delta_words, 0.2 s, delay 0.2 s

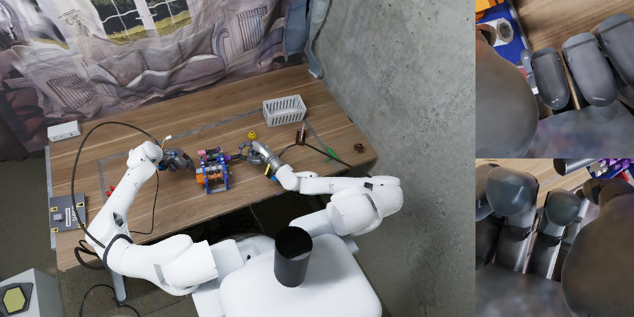R 4 1133 777, -85 52 8, -11 -3 -99, 0, tips -40 -162 224, -40 -167 224, -8 -128 156, 13 -124 144, 20 -139 139. L -195 1153 711, 58 73 -36, -32 61 72, 32, tips -54 151 225, -52 190 225, -16 144 139, 0 148 130, 17 150 127. Camera 1238, 0 83 55, 100 0 0

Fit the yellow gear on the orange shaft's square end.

R right 13 up 8 away 38 tipnear 1 cw 1 tipright 18t500500500i500500500m500500500 L right 0 tipaway 0 open 2r500500500l500500500
